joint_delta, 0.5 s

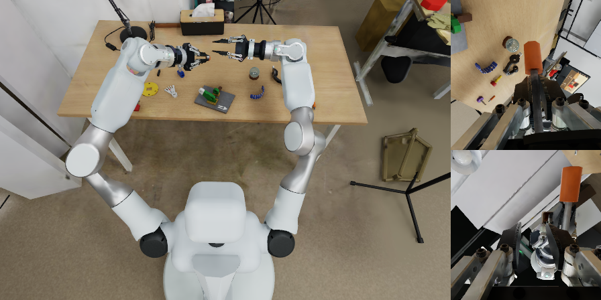R joints -112 -77 58 33 -37 -36 80, 643 16 267, 7 100 1, -67 6 -74, 30. L joints 103 56 -103 -63 122 -13 -59, 628 45 227, 55 -66 -50, 68 2 73, 8. Camera -131 -18 877, 48 -1 -88, 0 -100 1

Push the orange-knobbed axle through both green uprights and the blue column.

R484498517489441497497501 L495503511504518496512492
